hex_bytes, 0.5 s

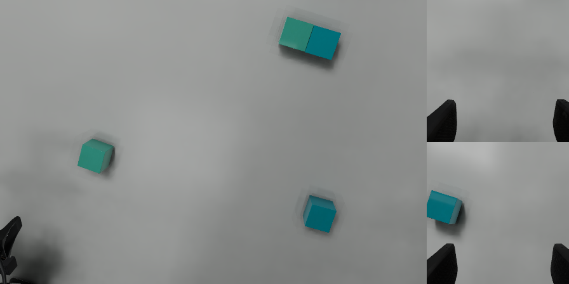R 245 568 -21, 10 51 85, 99 -16 -2, 64. L -349 677 98, 23 62 75, 97 -12 -20, 65. Camera 930, 0 95 33, 100 0 0

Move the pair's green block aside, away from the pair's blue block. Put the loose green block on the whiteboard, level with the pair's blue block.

B528558C691081B5385B692D9258CB7357A38095C6
